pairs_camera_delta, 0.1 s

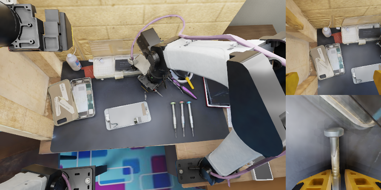R 28 -42 617, -15 27 95, 67 -68 30, 16. L -204 -108 304, -8 -14 99, 100 -4 7, 94. Camera 570, 4 -37 -93

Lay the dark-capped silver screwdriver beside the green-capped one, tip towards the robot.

R: position x=+1 y=+8 z=+6 rotation rx=-1.0 ry=+0.4 rz=-0.2 grip=-6 | L: position x=+0 y=+0 z=+0 grip=+1
